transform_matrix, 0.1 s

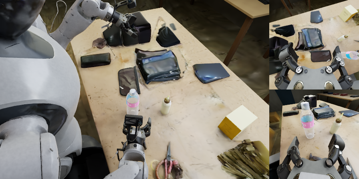R 322 -43 132, 42 89 -16, 90 -43 -2, 104. L 457 343 328, 80 -23 -56, -27 -96 0, 121. Camera 173 -413 831, 22 59 -78, 94 -34 0
right matrix: 0.086 0.904 0.419 0.322 0.133 -0.428 0.894 -0.043 0.987 -0.021 -0.157 0.132; gripper: 0.104
left matrix: 0.539 -0.274 0.796 0.457 -0.154 -0.962 -0.227 0.343 0.828 -0.001 -0.561 0.328; gripper: 0.121

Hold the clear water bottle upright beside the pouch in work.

right matrix: 0.064 0.919 0.390 0.318 0.118 -0.395 0.911 -0.031 0.991 -0.012 -0.134 0.125; gripper: 0.103
